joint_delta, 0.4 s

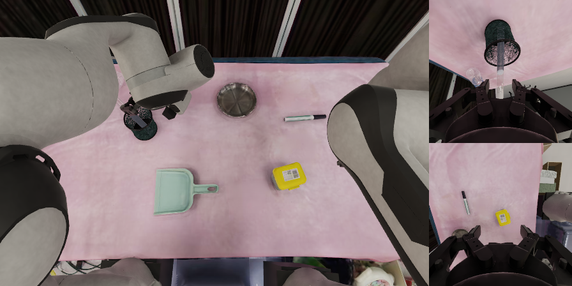R joints 0 -40 -1 -153 1 113 45, 336 -248 305, 0 2 -100, -100 0 0, 85. L joints 5 8 -19 -134 57 119 11, 495 278 167, 10 70 -70, -95 28 14, 50. Camera 112 4 850, 36 3 -93, 5 -100 -1

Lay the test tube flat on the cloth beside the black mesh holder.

L514530519497546531480501
